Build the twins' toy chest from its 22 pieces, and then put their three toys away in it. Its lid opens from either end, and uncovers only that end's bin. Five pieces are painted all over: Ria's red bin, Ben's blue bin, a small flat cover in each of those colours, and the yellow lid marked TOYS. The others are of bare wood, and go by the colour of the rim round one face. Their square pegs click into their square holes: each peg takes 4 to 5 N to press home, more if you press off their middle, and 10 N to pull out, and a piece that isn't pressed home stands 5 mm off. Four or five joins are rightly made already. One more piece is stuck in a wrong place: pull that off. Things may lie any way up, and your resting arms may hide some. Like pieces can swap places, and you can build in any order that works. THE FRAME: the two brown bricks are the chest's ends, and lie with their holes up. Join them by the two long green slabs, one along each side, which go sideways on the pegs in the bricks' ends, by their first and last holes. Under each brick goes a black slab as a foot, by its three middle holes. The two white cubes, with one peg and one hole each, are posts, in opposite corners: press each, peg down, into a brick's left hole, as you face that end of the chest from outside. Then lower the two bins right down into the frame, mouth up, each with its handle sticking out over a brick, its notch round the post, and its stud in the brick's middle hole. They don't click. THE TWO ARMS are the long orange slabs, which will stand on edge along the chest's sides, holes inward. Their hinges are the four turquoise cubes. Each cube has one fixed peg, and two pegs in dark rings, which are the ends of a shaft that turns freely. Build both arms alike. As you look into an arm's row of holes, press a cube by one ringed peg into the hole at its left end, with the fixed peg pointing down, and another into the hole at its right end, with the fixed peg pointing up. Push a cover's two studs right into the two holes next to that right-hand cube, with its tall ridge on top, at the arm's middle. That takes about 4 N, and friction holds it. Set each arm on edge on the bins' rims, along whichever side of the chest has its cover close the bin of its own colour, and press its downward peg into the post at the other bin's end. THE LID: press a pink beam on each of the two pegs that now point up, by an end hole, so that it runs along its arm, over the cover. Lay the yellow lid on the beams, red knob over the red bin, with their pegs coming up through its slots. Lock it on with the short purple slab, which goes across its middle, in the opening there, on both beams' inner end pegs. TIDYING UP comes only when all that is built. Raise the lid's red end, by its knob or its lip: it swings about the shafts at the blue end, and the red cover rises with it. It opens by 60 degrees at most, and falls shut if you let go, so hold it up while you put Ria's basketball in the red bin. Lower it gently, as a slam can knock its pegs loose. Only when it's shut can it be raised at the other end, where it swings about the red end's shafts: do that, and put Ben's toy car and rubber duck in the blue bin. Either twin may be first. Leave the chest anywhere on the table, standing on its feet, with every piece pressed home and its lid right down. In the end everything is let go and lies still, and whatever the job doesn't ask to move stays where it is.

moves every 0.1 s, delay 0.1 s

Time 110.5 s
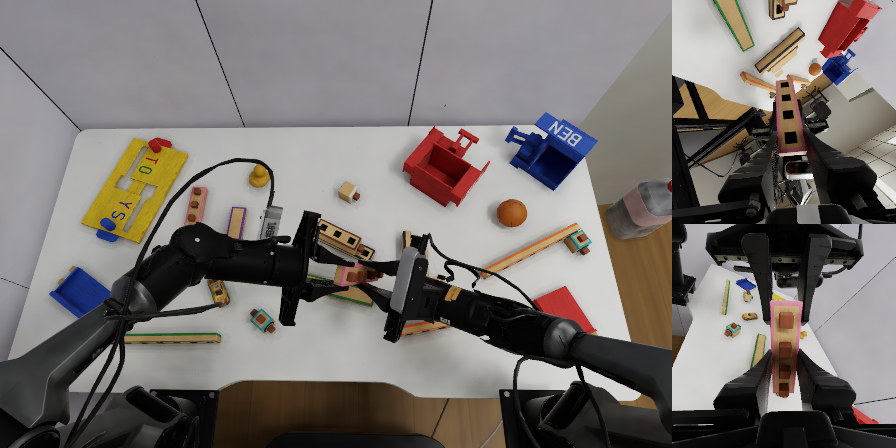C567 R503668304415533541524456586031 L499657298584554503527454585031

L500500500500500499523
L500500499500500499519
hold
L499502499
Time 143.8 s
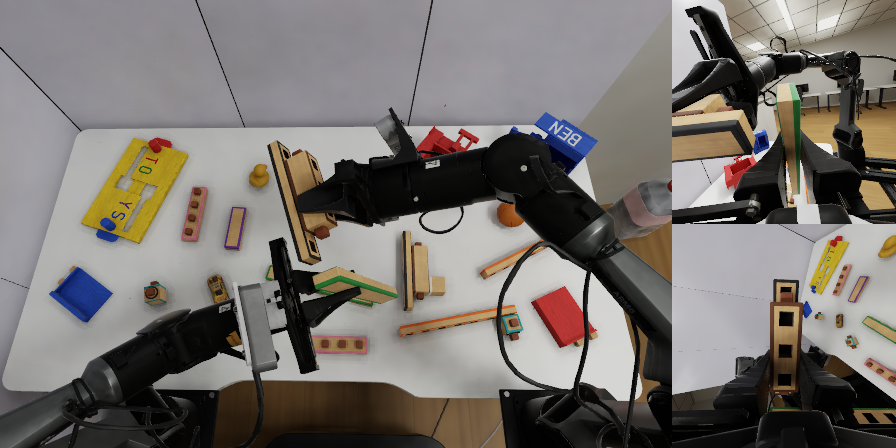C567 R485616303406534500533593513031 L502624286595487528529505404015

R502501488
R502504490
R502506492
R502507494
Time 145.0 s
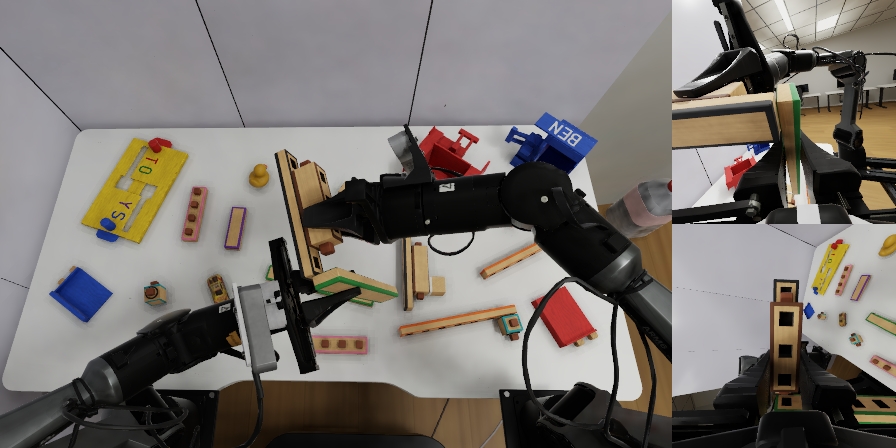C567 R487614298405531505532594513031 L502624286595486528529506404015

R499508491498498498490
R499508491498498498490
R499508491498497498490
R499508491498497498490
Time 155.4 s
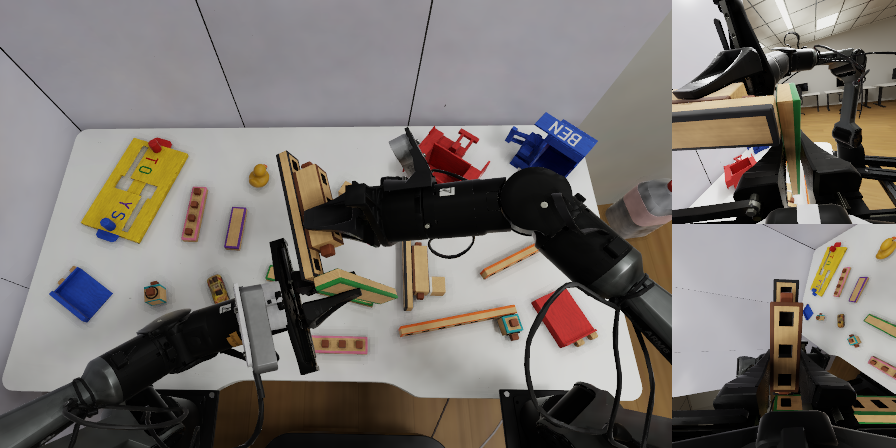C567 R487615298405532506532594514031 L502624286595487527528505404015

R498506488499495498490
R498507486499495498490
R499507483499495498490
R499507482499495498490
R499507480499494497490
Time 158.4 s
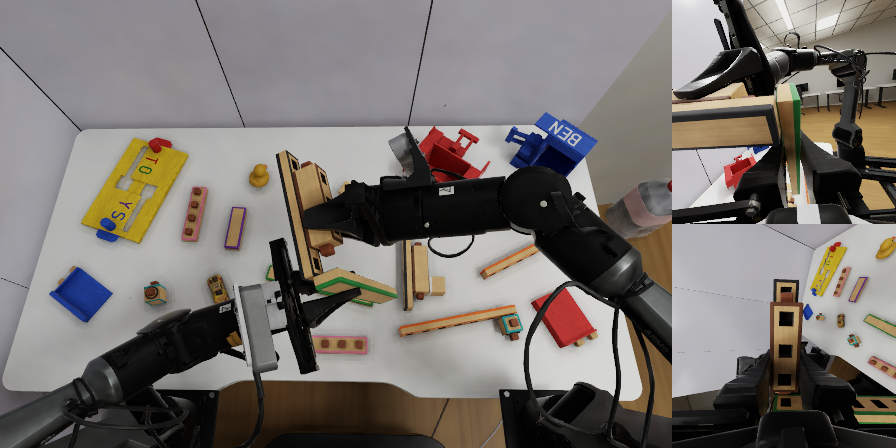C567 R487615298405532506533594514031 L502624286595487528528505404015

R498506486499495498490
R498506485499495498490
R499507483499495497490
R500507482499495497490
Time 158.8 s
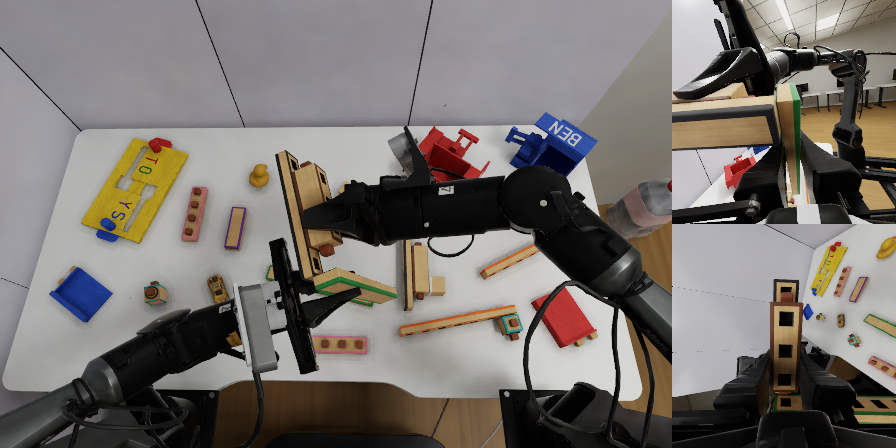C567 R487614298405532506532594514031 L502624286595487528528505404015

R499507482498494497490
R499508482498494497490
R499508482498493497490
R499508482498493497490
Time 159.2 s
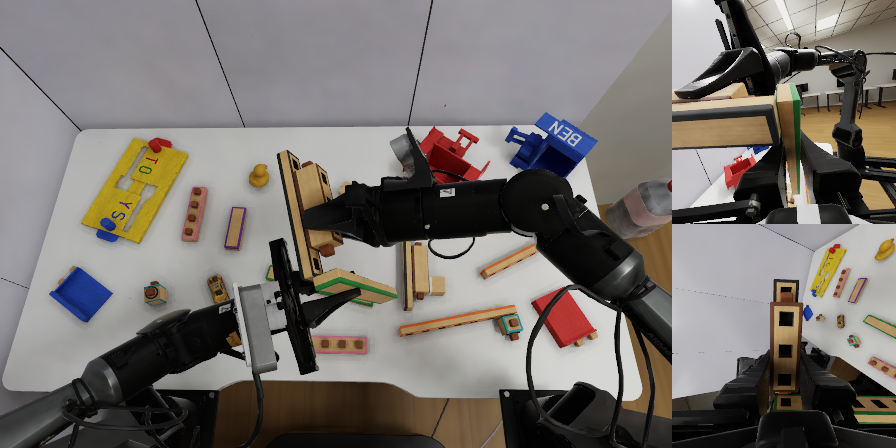C567 R487614298405532507533594514031 L502624286595487527528505404015

R498508482498493497490
R498508483498493497490
R499508483498493497490
R499508482498493497490
R499506485499494498490
R499505488499495498490
R499504491499496498490
R499505490499496498490
R499505490499496498490
R499505490499496498490
R499504490499496498490
R499504490499496498490
R499505490499496498490
R499505490499496498490
R499505490499496498490
R497505493499495498490
R495506496498493497490
R496506495498493497490
R496506492499494497490
R498506489499495498490
R498506487499495498490
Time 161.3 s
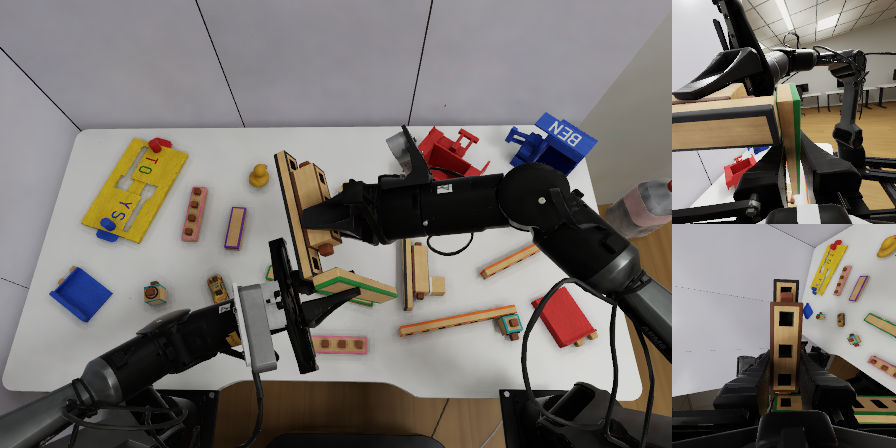C567 R487614298406532505533593514031 L502624286595487528529505404015

R499506485499495498490
R499506483499495498490
R500507482499495498490
R499507482499495498490
R499506482499494497490
R498506483498494497490
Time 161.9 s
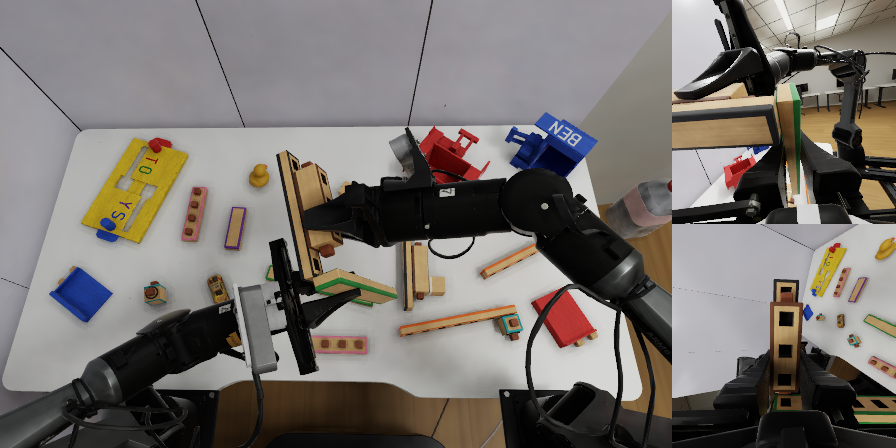C567 R487614298405532507533594514031 L502624286595487527528505404015

R498507483498493497490
R498507483498493497490
R498506483499493497490
R498506483499493497490
R498506483499493498490
R498505486499494498490
R499504489499495498490
R499504490499496498490
R499504490499496498490
R499504490499496498490
R499504490499496499490
R499504490499496499490
R499504490499496498490
R499504490499496498490
R499504490499496498490
R499504490499496498490
R497505493499495498490
R496506496499494497490
R496505496499494497490
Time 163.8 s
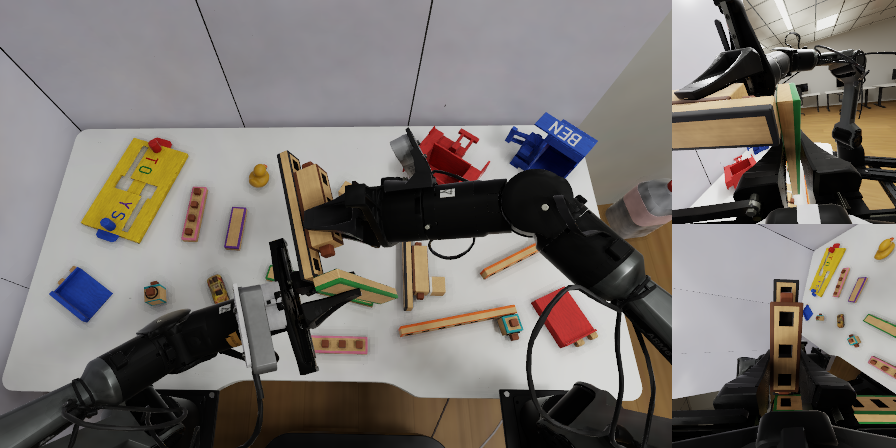C567 R487614298406532507533594513031 L502624286595487527528505404015

R497505493499494497490
R498506490499495498490
R499506487499495498490
R499506486499495498490
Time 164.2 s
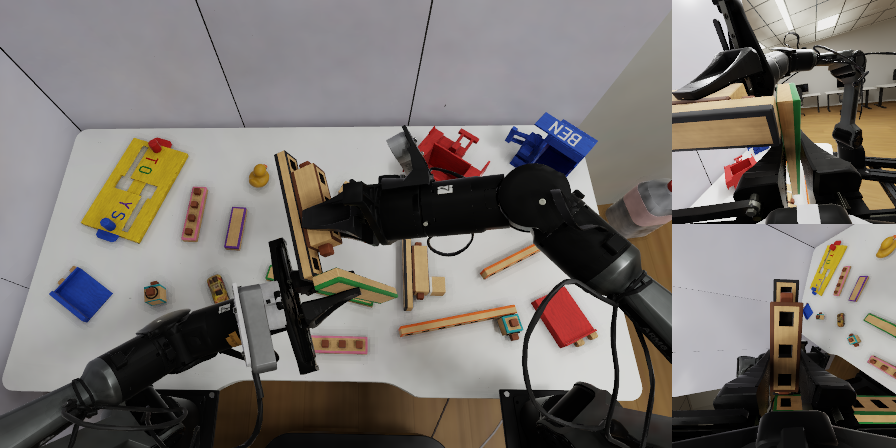C567 R487614298406533505533593514031 L502624286595487528528505404015

R500506484499495498490
R500506482499495498490
R500506483499495498490
R499506483499494497490
R499506484499494497490
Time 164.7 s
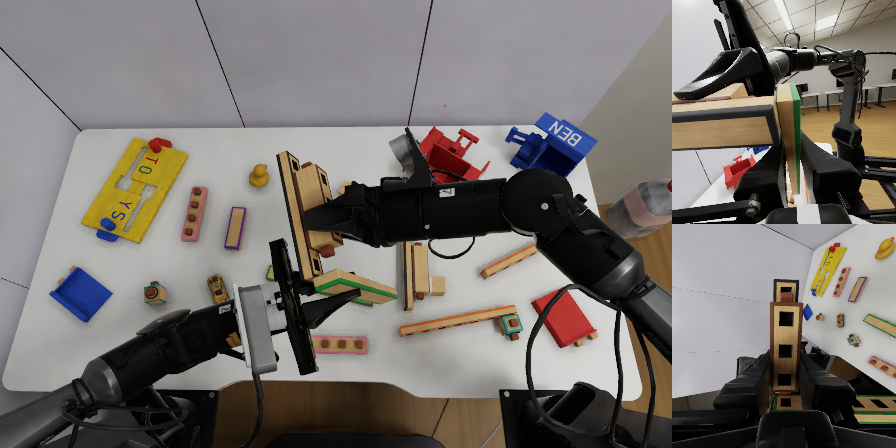C567 R487614298406532507533593514031 L502624286595487527528506404015

R499506484499494497490
R498506484499494497490
R498506484499494497490
R498506484499494498490
R498506484498493498490
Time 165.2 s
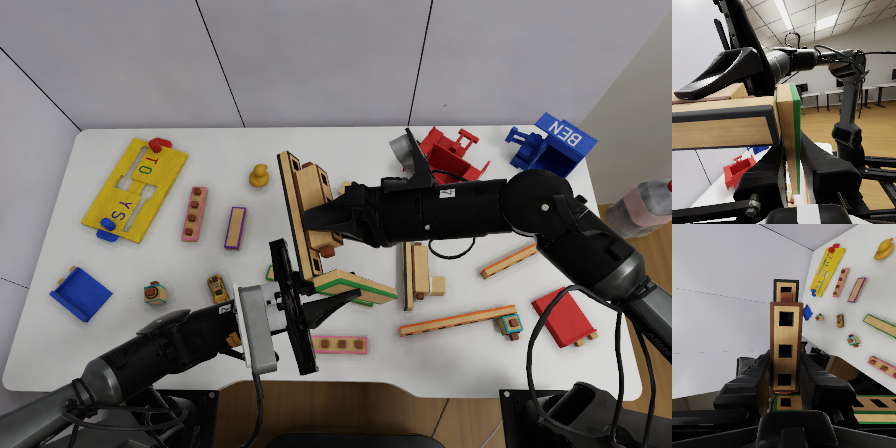C567 R488614298406532507533593514031 L502624286595487527528505404015

R498506484499493497490
R499505487499495498490
R499504490499496498490
R499504491499496499490
R499504490499496499490
R499504490499496498490
R499504490499496498490
R499504490499496498490
R499504490499496498490
R499504490499496499490
R499504490499496499490
R499504490499496498490
R499502499499498499490
R499501506500500500490
R499500507
R498500510
R497500512
R495501511500498499490 L501501498
R493502510500498498490 L502500497
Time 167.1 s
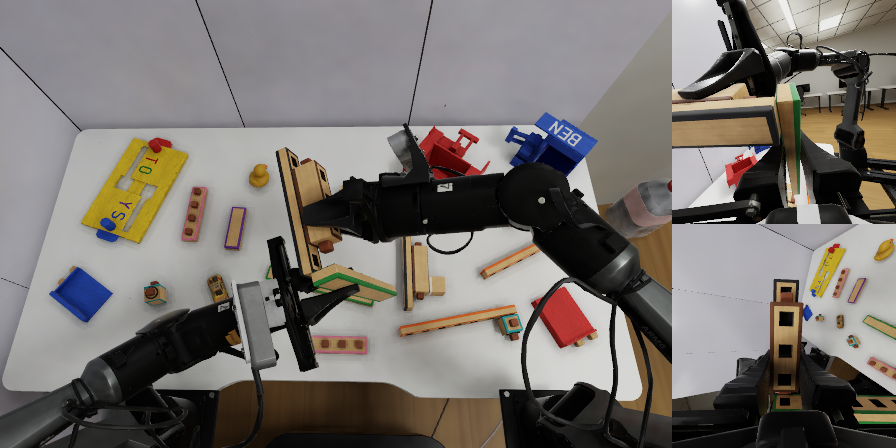C567 R487615299406533506533593514031 L501624287595487529530504405015

R492502509500498498490 L502500496
R492502509500498498490 L502501495
R492503510500498498490 L502502494
R492502512 L503502494502502501490
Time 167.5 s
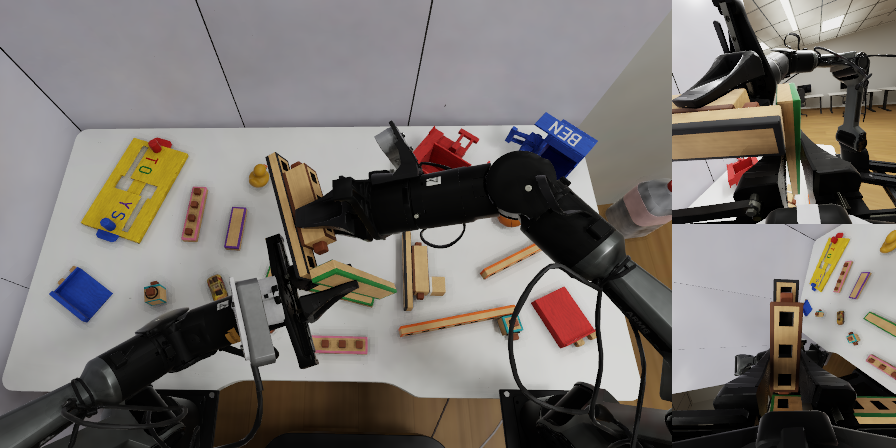C567 R485616298406535499535593514031 L501623288594486530531503405015

R494501513 L503502493502502502490
R496500512 L503502493502503502490
R498500511 L503502492503503502490
R498499512 L503501491503503501490
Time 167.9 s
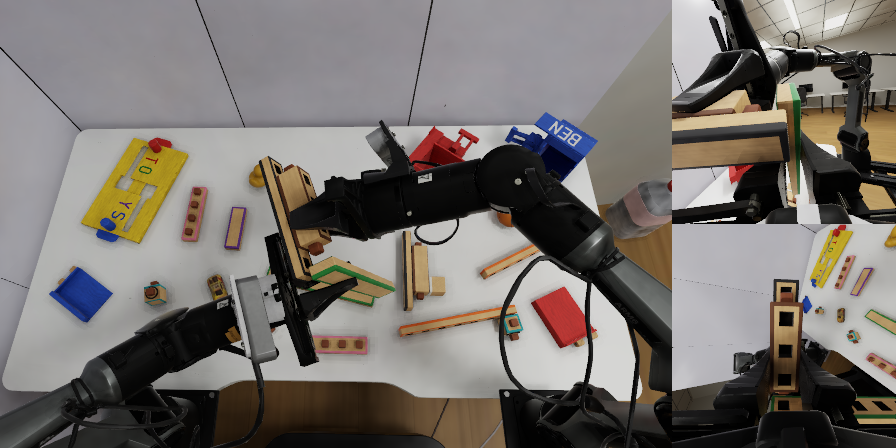C567 R484616298407536497535592514031 L501624289594487532532502405015

R499499512 L503501490503504501490
R499499512 L503501491503503501490
R499499512 L503501491503503501490
R499499511 L503501490504504501490
R499499511 L503501491504503501490
R499499510 L503501490504503501490
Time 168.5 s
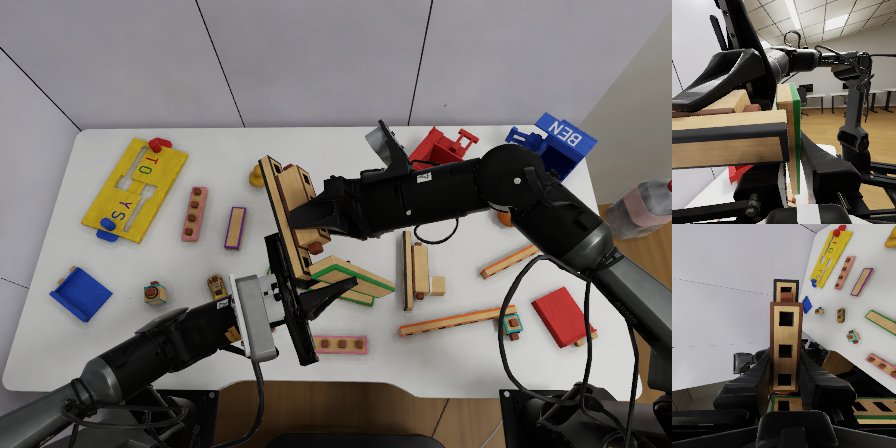C567 R484616299407536497535592515031 L501624289594487532533501405015

R499499510 L503501490504504501490
R499499510 L503502490504504501490
R499499510 L503502490504504501490
R499500510 L504502489504504502490
R499500510 L504502489504504502490
R499500510 L504502489504504501490
R499499510 L503502490504504501490
R499499510 L503501490504504501490
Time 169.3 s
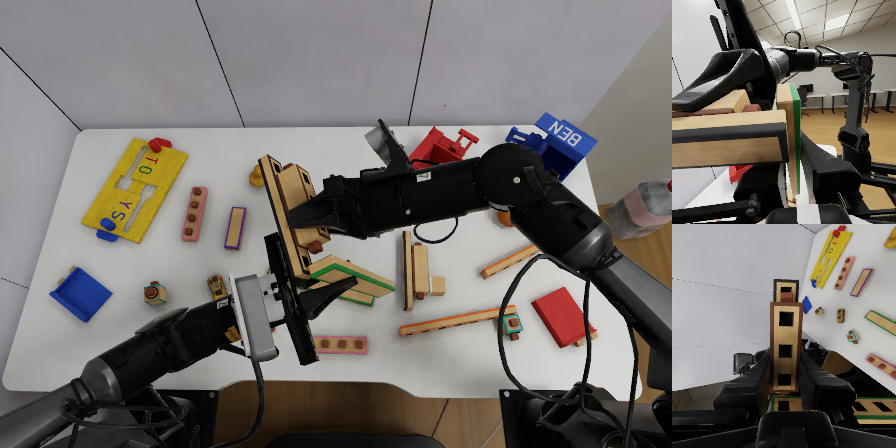C567 R483616299407536497535592515031 L501623290594487533533501406015

R500500508 L503502490503504501490
R500500508 L504501489504504501490
R500500508 L504502489504504502490
R500500508 L503502489504504502490
R500500508 L503502490504504501490
R500500508 L503502490504504501490
R500500508 L504501489504504501490
R503500504498500500490 L504501489504504501490
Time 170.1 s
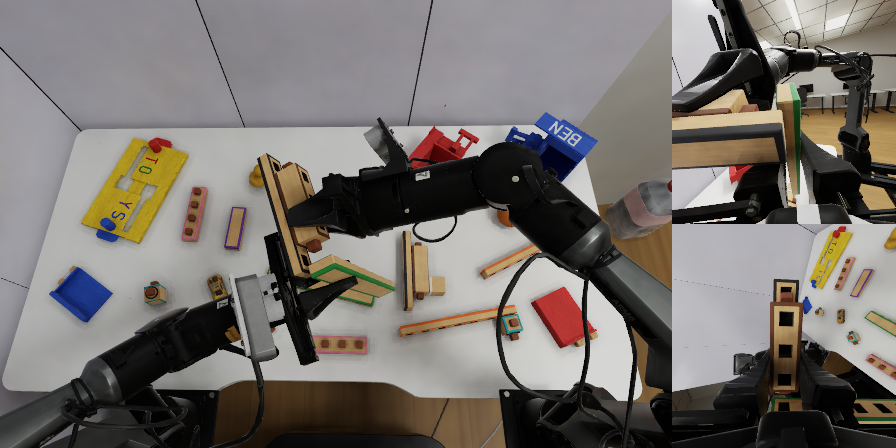C567 R483616299407536498535592515031 L501623290594487533533501406015

R505500499497498500490 L504502489504504502490
R505500496496497500490 L503502490504504501490
R504499491497497500490 L503501490504504501490
R502498488498497500490 L503501489504504501490
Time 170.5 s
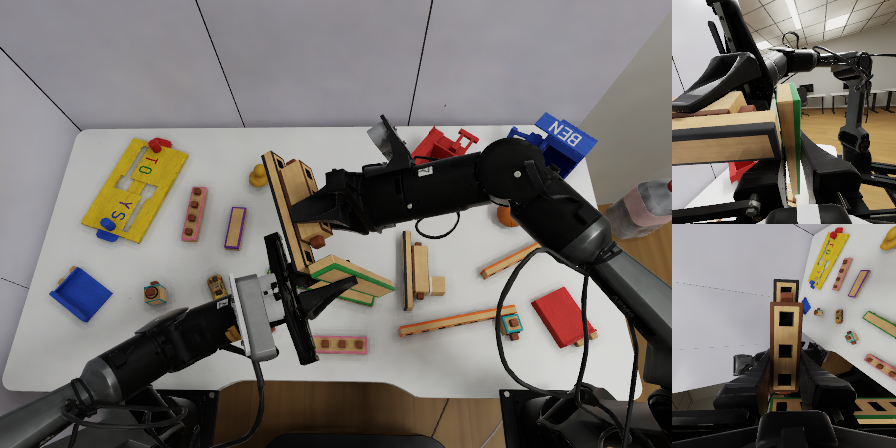C567 R484617300407537497536592513031 L501623290594487533533501406015

R502498486498498501490 L504501489504504501490
R503498486 L504501489504504501490
R503498485 L503501489504504501490
R502497488 L503501490504504501490
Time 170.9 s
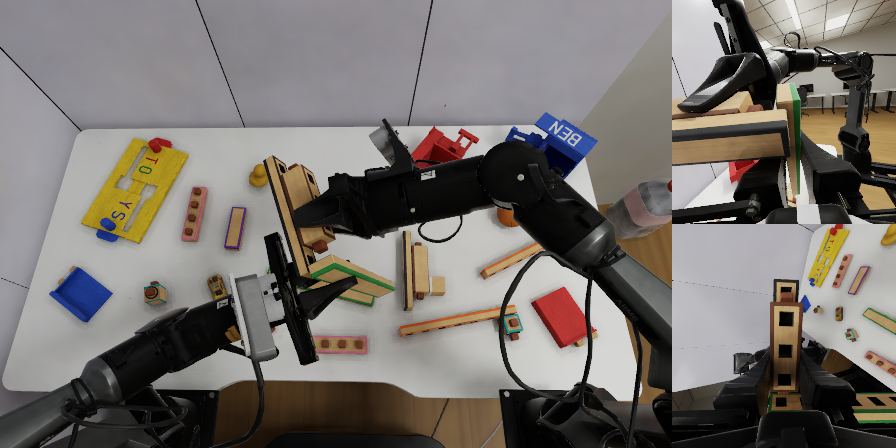C567 R485617299407537496536592513031 L501624290594487533533501406015

R501497491 L503501490504504501490
R501497493 L504501489504504501490
R501497494 L504501488504504501490
R501497494 L504501489504504501490
R501497493 L503501490504504501490
R501497493 L503501490504504501490
R501497494 L503501490504504501490
R500497494 L504501489504504501490
R500497494 L504501488504504501490
R500497494 L504501489504504501490
R501497494 L503502490504504501490
R501497494 L503501490504504501490
R501498495 L503501489504504501490
R500498495 L504501489504504501490
R500498495 L504501489504504501490
R500497495 L503502489504504501490
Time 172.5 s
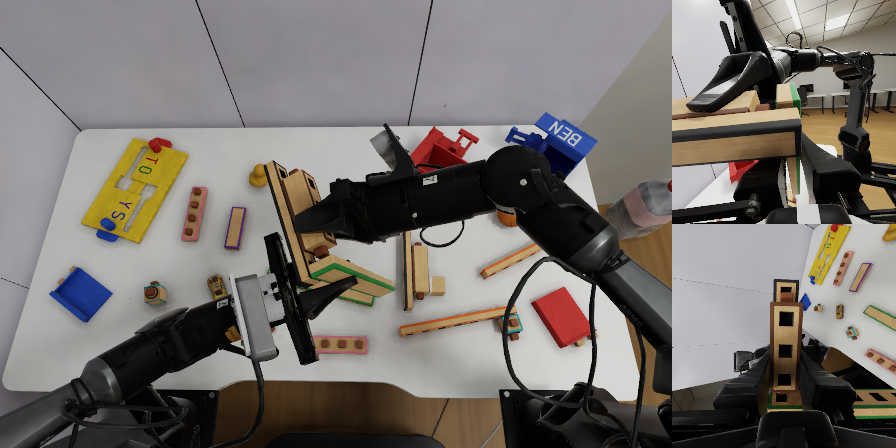C567 R485617297407537496536593513031 L501623290594487533533501406015

R501497496 L503501490504504501490
R501498496 L503501490504504501490
R501498496 L504501489504504501490
R501497496 L504501488504504501490
R501497496 L504501489504504501490
R501498496 L503502490504504501490
R501497496 L503501490504504501490
R501497496 L503501489504504501490
R501497498 L504501488504504501490
R501497499 L504501489504504501490
R501497497 L503502490504504501490
R501497495500498501490 L503502489504504501490
R501497495 L503501489504504501490
R501497496 L504501489504504501490
R501498496 L504502489504504501490
R501498496 L503502489504504501490
R501498496 L503501489504504501490
R501498496 L503502490503504501490
R501498496 L503502489504504501490
R501498496 L503502489504504501490
R501498496 L504502489504504502490
R501499497 L504502489504504501490
R501499498 L503502489504504501490
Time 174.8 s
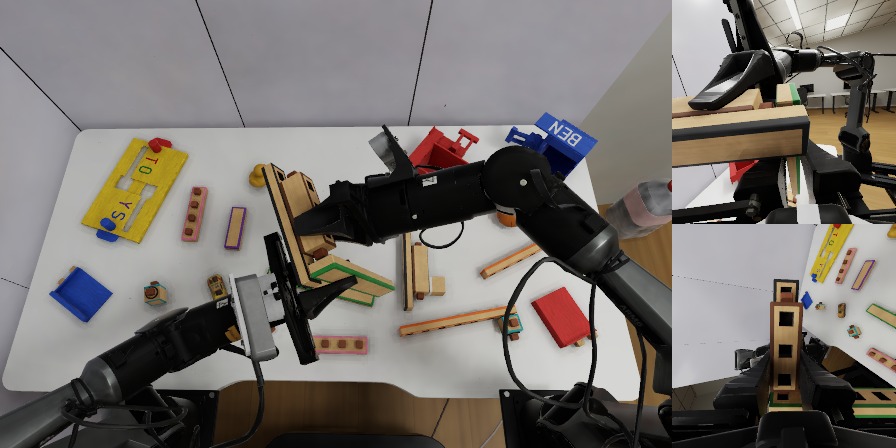C567 R485617296407536494535593513031 L501623290594487533533501406015

R501499499 L503501489504504501490
L503501489503504501490
R501499498 L503502489504504501490
L503502490504504502490
L503501489504504502490
L504502489504504501490
L504502489503504501490
L504502490504504501490
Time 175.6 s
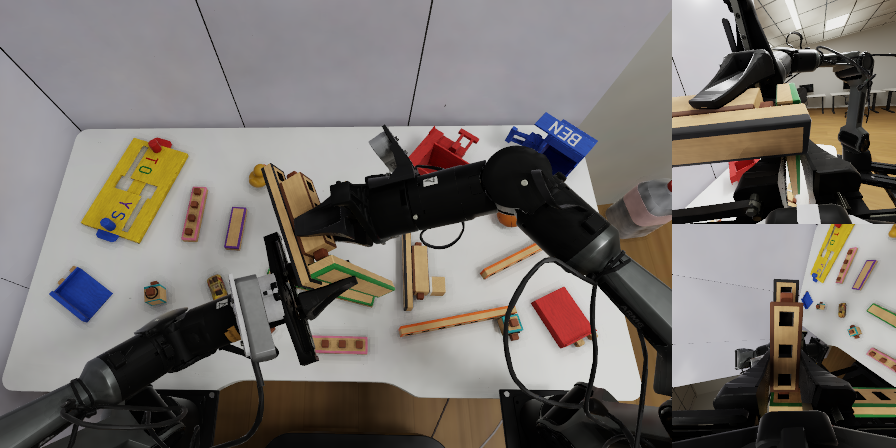C567 R485616296407536494535593513031 L501623290594487533533501406015

L503502490503504501490
L503502490504504502490
L504502489504504502490
L504502489504504501490
L504502489503504501490
L503502490504504501490
R501500501 L503502490503504501490
R501500502 L504502490504504501490
R501500502 L504502489504504502490
L504502489504504501490
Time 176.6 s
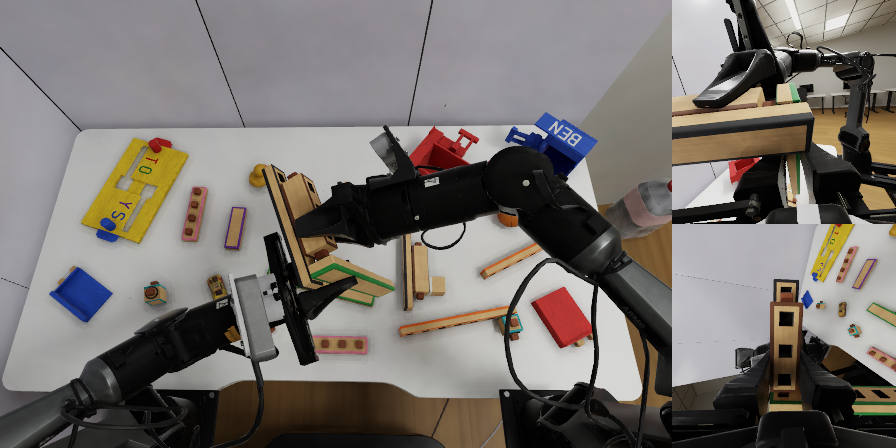C567 R486616296407536494535593513031 L501623290594487533533501406015

R500500501 L504502490504504501490
R500499500 L503502490504504502490
R500500499 L503502490503504501490
R500500498 L504502489503504501490
R500500497 L504502489504504501490
R500500498 L504502490504504501490
R500499498 L503502490504504501490
R500499498 L503502490503504501490
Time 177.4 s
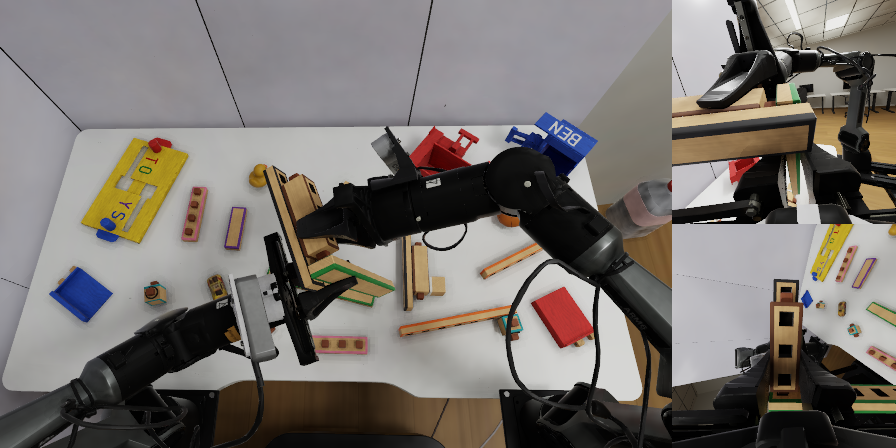C567 R486616296407536494535593513031 L501623290594487533533501406015

R501499497 L504502490503504501490
R501499496 L504502489503504501490
R500499496 L504502489503504501490
R500499497 L503502490503504501490
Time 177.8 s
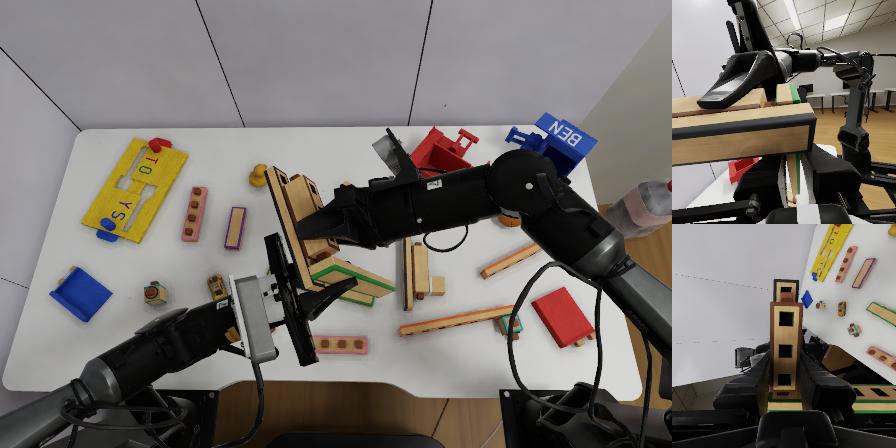C567 R486616295407536494535593513031 L501623289594487532533502405015

R500499498 L503502491503504501490
R500499497 L503502491503504501490
R500499498 L503502491503504501490
R500499498 L503502491503504501490
R500499498 L503502491503503501490
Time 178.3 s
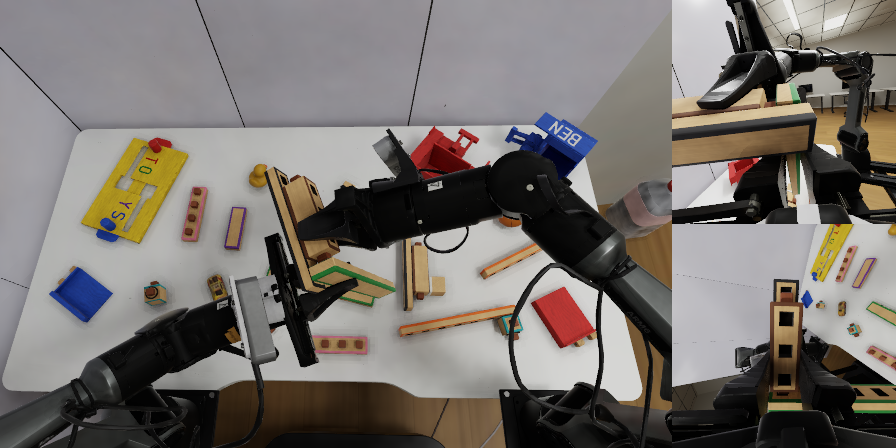C567 R486616295407536494535593513031 L501623289594487532532502405015

R500499498 L503502491503503501490
R500499498 L503502491503503501490
R500499498 L503502492502503501490
L503502492502503501490
L503502492502503501490
L503502492502503501490
L503502492502503501490
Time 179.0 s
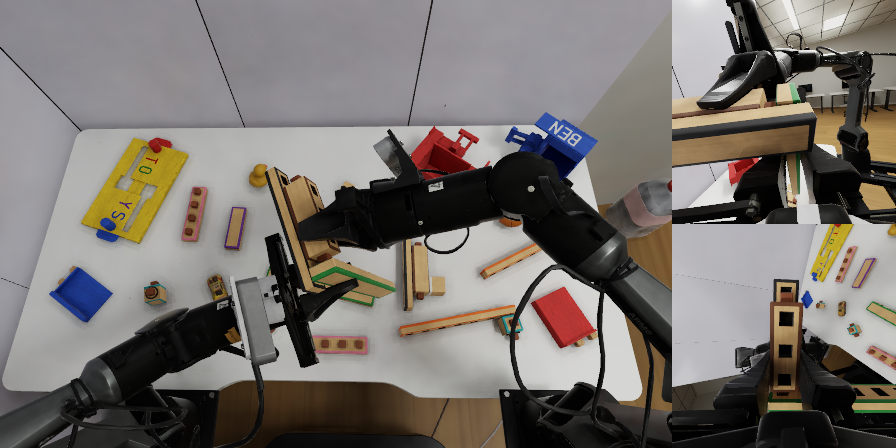C567 R486616295407536494535593513031 L501623289594487531532503405015

L503502492502503501490
L502502494502503501490
L502502494502502501490
L501502495
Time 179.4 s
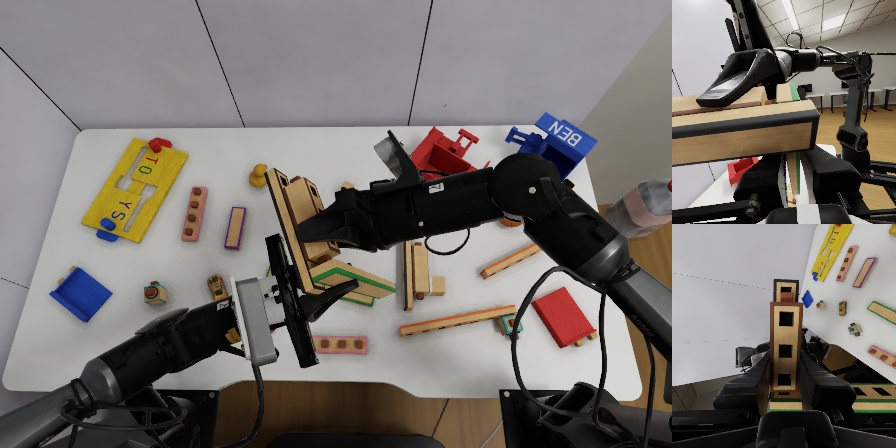C567 R486616294407536494535593513031 L501623288594487531532503405015

L501502495
L502502495
L501502495
L501502495
L501502495
L501502495
L501502495
R501500496 L500503499500501501490
R503500491 L499504503498499501490
R504500487 L497505508497497501490
R505499483499500500490 L496506512495496501490
R504499480498497499490 L496507514494495501490
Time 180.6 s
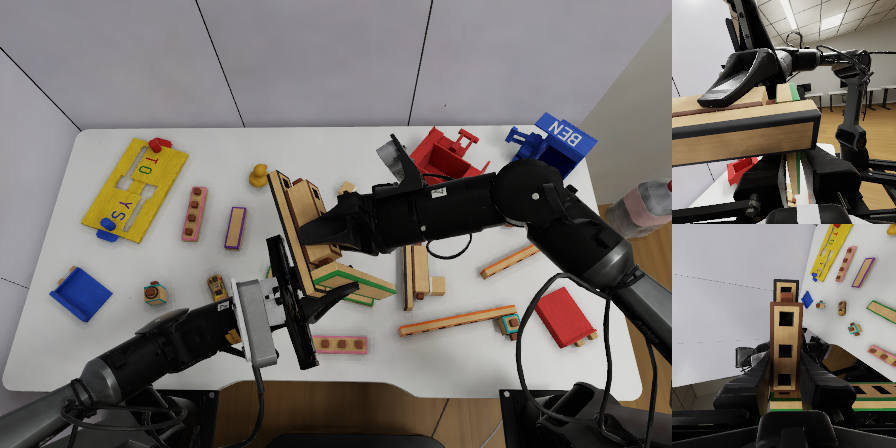C567 R487616293407535496535593512031 L501624288594487530531504405015

R503499479498495499490 L495507516493494501490
R502499475498493499490 L495508519492493502490
R502499471498491499490 L494510521491492502490
R501499462497488498490 L493512527489490502490
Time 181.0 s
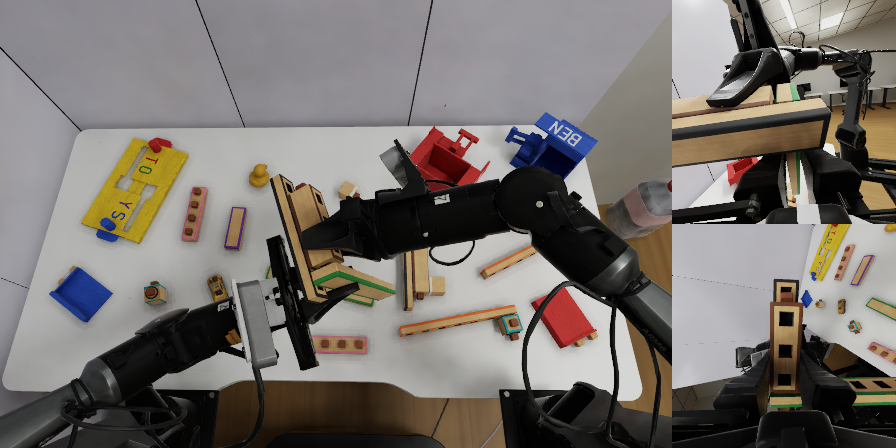C567 R487616292407536496535593511031 L501624288595487530531504405015

R501500453496484498490 L492514532487488503490
R501500451496483498490 L492514533487488503490
R501500449496482498490 L491514535486487503490
R501500450496482498490 L491514534486487503490
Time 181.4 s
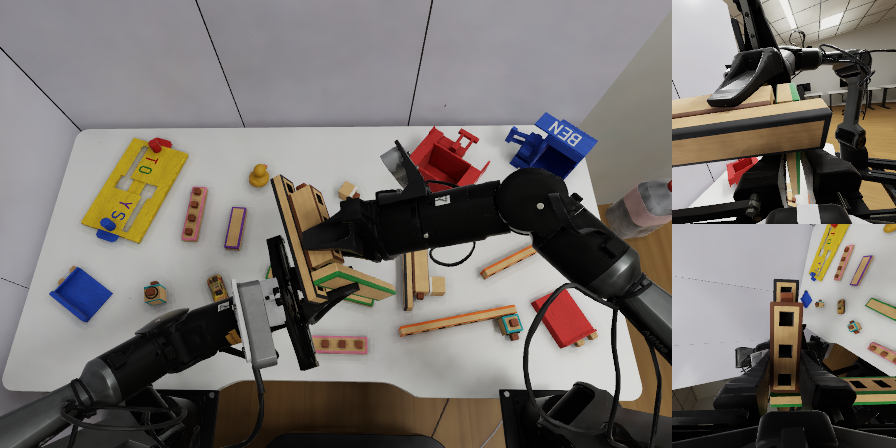C567 R487616292407536497535593511031 L501624288595487530531504405015

R501500450496482498490 L491514534486488503490
R501500459497486498490 L493512529488489502490
R502499467498489499490 L494510524490491502490
R502499474498491499490 L495508519493493501490
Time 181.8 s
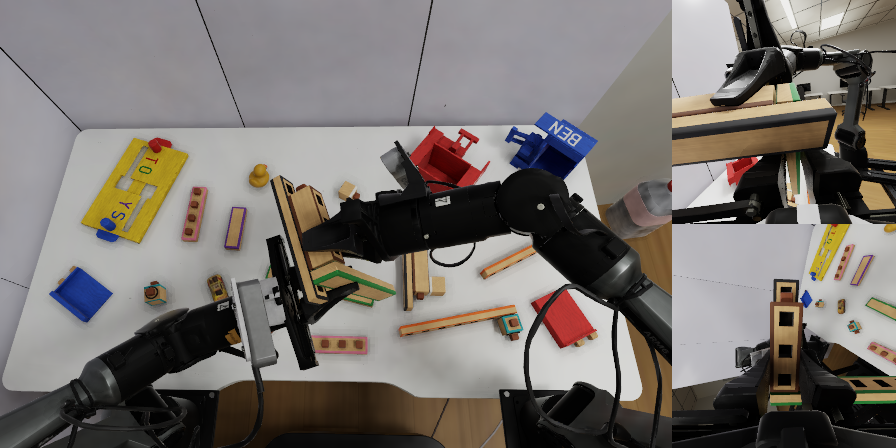C567 R488616292407536497535593512031 L501624288595487530531503405015

R501499482498494499490 L495506515495494501490
R501499488499496500490 L496505512496496501490
R501498492499498500490 L497505510497496501490
R501498495500499500490 L497504508497497501490
R502498495 L497504508497497501490
R502498498500500501490 L497503507498497500490
R501498501500501501490 L498503505499498500490
R502498504501502501490 L498502503
R502498506501503501490 L498501502500499500490
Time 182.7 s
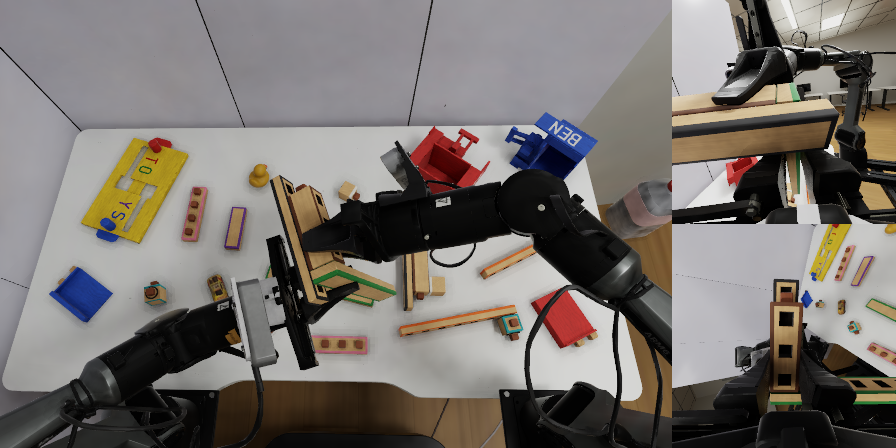C567 R488616292407536497535593512031 L501624288595487530531503405015

R502498508500504501490 L499501500501500500490
R502498508500504501490 L499501500
R501498507500504501490 L499500500
R501498507500503501490
R502498507500503501490
R502498507500504501490
R501498507501504501490
R501498507500503501490
R502498507500503501490
R502498506500503501490
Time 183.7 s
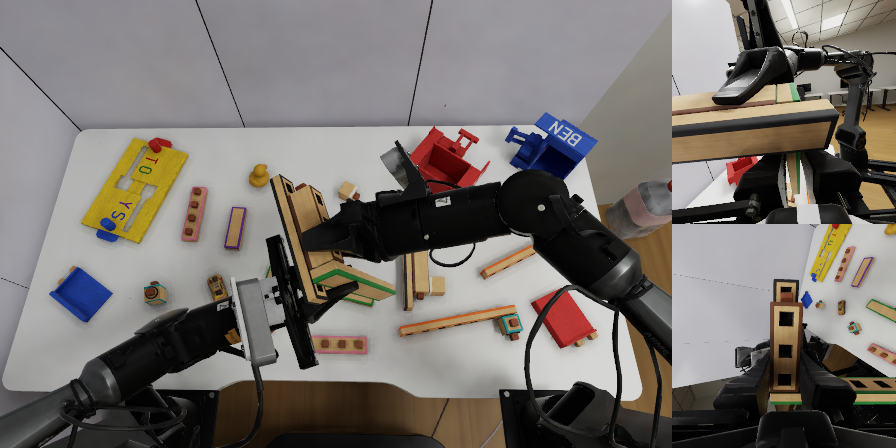C567 R487616292407535497535593512031 L501624288594487530531503405015

R502498506500503501490
R502498506500503501490
R502498506500503501490
R502498506500503501490
R502498506500503500490
R502498506
R502498505
R502498505 L500500500500500500524
R502498505 L500501500500500500524
R501498505 L500501500500500500518
R500498502 L500502502
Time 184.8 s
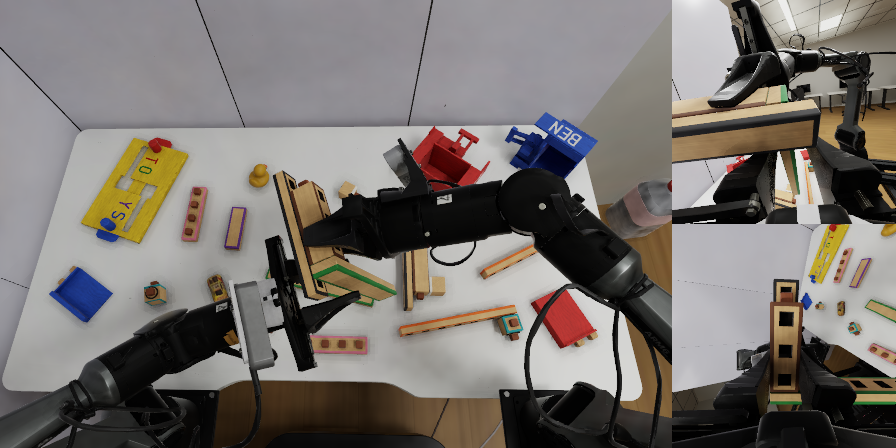C567 R488616293406535499535593510031 L501623287595486529530505405037

L500502503
R500498499 L501502503
R500498499 L501502503
R505493511503503501490 L486504500
R511488523504507502490 L472507497497499501500
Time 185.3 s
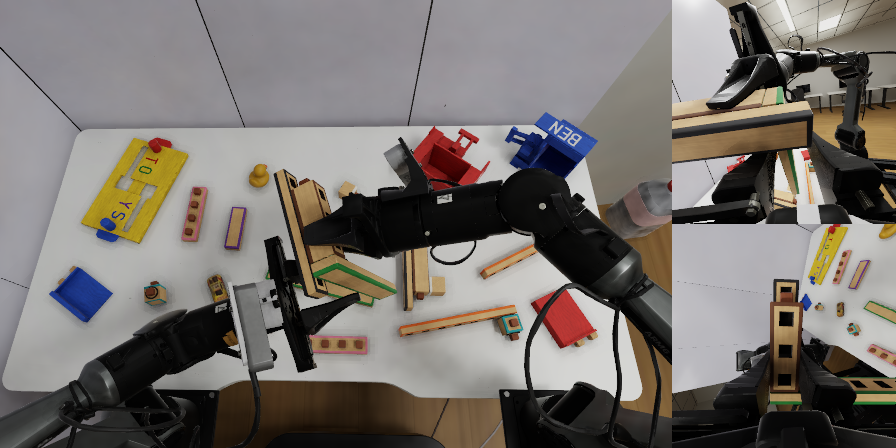C567 R488616294406535500535593510031 L500623287594486530531506405038

R511487521504507502490 L474507496496500501500
R515487526504508502490 L481509505496496503518
R519488530504510502490 L483510518496491505518
R522489532504510501490 L482512527495487506509
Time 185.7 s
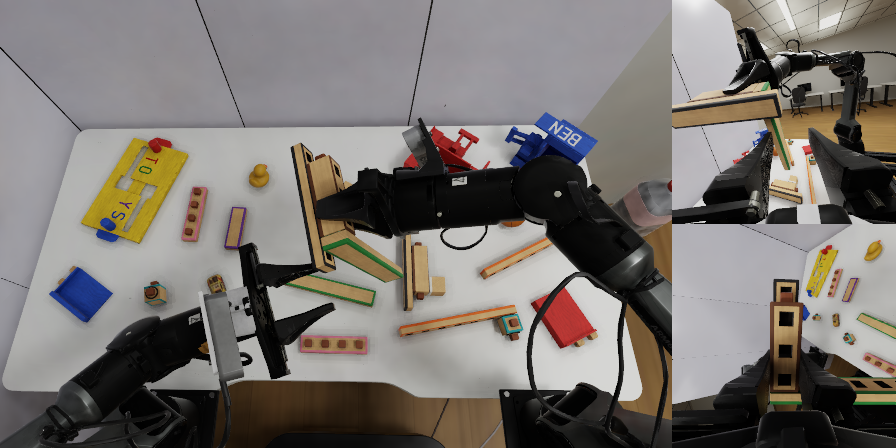C567 R492614302406534509535593509031 L492624286594487531533507406051

R524492532503511501490 L483514532494485508500
R526494531503511500490 L483515535494483508500
R526496530502511500490 L484513536494483508500
R528498529502511500490 L482511536495482507500
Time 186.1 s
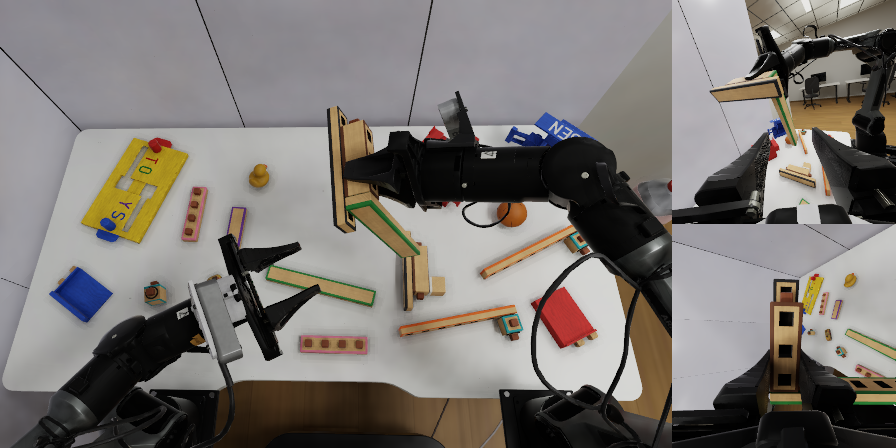C567 R500613314409534522536593505031 L486628294589494545545509411055

R530499529501511499490 L480508536495482507500
R530500527501511499490 L480507535496483507500
R532501525501511499490 L478506535496482507500
R533503524500511499490 L476506534496482507500
